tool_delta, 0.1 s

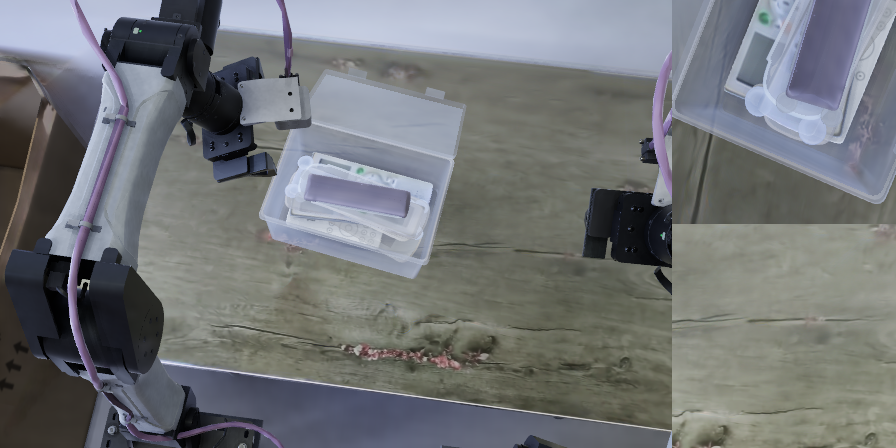R 320 637 246, 6 89 46, 99 -1 -11, 90. L -90 717 395, 43 89 13, 10 9 -99, 90. Camera 949, 0 93 36, 100 0 0

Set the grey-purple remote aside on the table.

L521503524483504533500
